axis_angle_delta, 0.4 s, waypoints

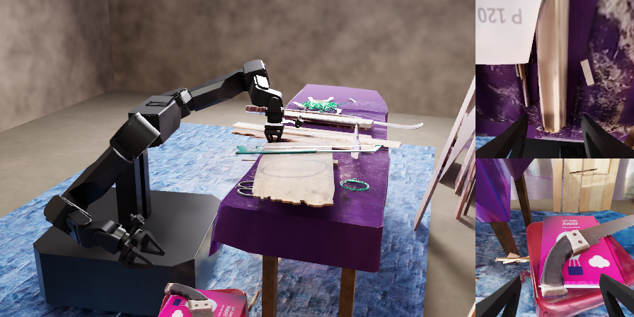R 260 -502 -143, 93 -7 -37, -8 -100 1, 74. L 529 114 20, 1 0 -100, 2 -100 0, 52. Base. Camera 740 -1790 661, -17 92 -34, 98 18 0

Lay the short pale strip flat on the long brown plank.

right position: 0.0 0.0 0.0; gripper: 7.5
left position: 0.0 0.0 -1.0; rotation: 0.20 0.64 -0.74 0.1; gripper: 5.2
base: 0.0 0.0 0.0
